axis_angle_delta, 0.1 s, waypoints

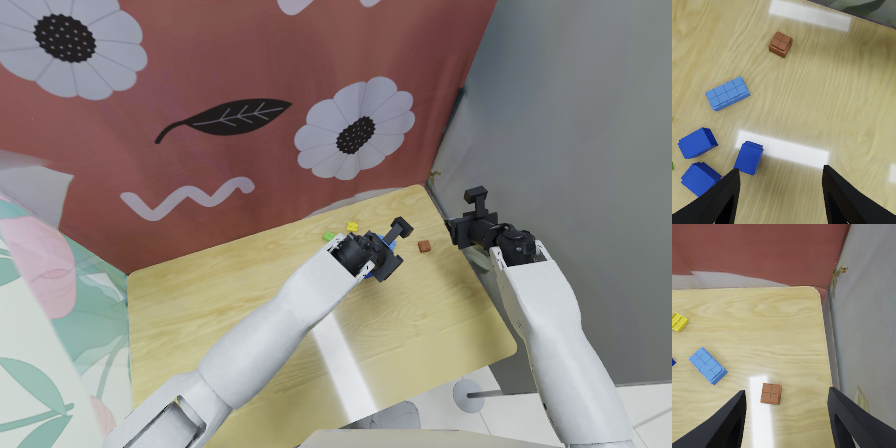R 583 -248 221, 72 23 -66, 30 -95 0, 50. L 488 -64 201, 33 -45 -83, -79 -62 3, 51. Base. Head 0 61. Camera 160 60 962, 49 0 -87, 0 -100 0

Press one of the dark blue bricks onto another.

right position: 0.2 0.0 0.3; rotation: 1.00 0.05 -0.03 0.3; gripper: 5.1
left position: 0.7 -1.4 -4.9; rotation: 0.62 0.43 -0.65 14.0; gripper: 5.2
base: 0.0 0.0 0.0
